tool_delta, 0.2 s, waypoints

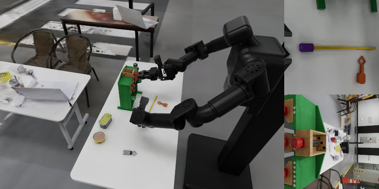R -11 779 1014, -94 27 21, 22 0 98, 30. L 18 1001 806, 21 82 54, 93 0 -36, 37. Camera 1042, 0 69 73, 100 0 0

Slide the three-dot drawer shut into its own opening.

R504501510500500500501 L500500500500500500501
